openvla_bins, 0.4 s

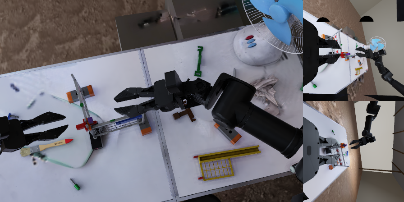R -98 11 963, -95 18 26, -7 -92 40, 29. L -268 66 945, 76 -20 61, 33 94 -11, 21. Camera 1112, 0 -34 -94

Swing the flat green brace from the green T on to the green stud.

167 102 134 121 162 172 71 128 116 131 172 108 130 51
